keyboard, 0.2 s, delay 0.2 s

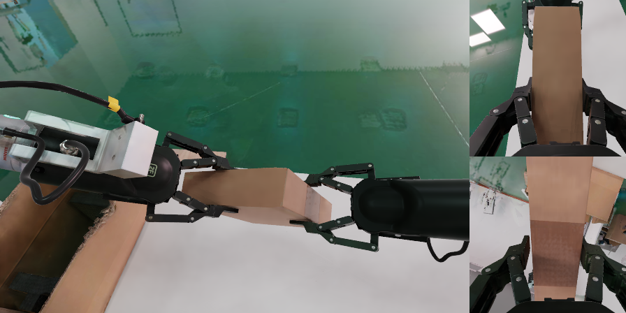R 64 360 198, -88 37 30, -17 34 -92, 58. L -35 301 191, 86 52 4, -16 34 -93, 51. Camera 700, -8 76 65, 99 11 0

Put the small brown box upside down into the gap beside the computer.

R> z7 L> a1 f2 x41
